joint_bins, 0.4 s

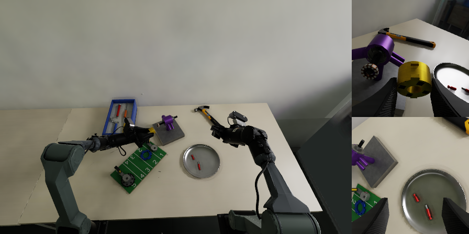R joints -3 71 -55 22 48 8, 314 -266 248, 55 24 -80, -25 -87 -43, 58. L joints -8 117 -57 72 -59 -48, 407 61 160, 40 -88 -26, -86 -46 24, 35. Camera -111 -55 895, 64 -2 -77, -4 -100 0

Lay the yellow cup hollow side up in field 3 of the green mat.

139 146 122 164 134 122 149 119 111 143 120 132 110 0
